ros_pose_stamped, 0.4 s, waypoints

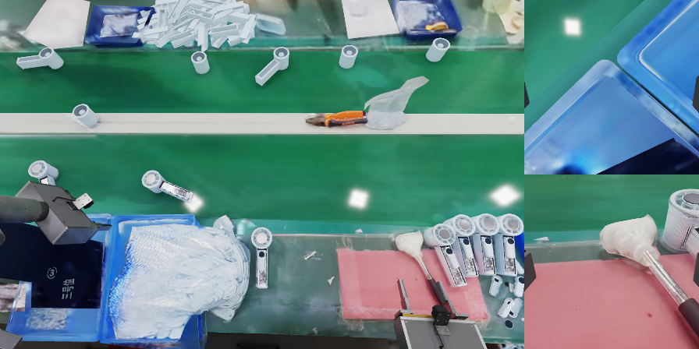R 368 -410 88, 93 2 -38, 1 -100 -3, 80. L 491 394 108, 19 -10 -98, -63 -77 -4, 80. Camera 343 -87 794, 38 7 -92, 6 -100 -6
right_pose: {position: {x: 0.3675, y: -0.4101, z: 0.0882}, orientation: {x: -0.830, y: 0.007, z: -0.558, w: 0.017}}
right_gripper: {position: 0.0797}
left_pose: {position: {x: 0.4906, y: 0.3943, z: 0.1080}, orientation: {x: 0.936, y: -0.336, z: 0.107, w: 0.015}}
left_gripper: {position: 0.0800}

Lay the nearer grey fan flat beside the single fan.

right_pose: {position: {x: 0.3664, y: -0.4080, z: 0.0888}, orientation: {x: -0.830, y: 0.006, z: -0.557, w: 0.017}}
left_pose: {position: {x: 0.5498, y: 0.3420, z: 0.1253}, orientation: {x: 0.918, y: -0.229, z: 0.320, w: 0.058}}
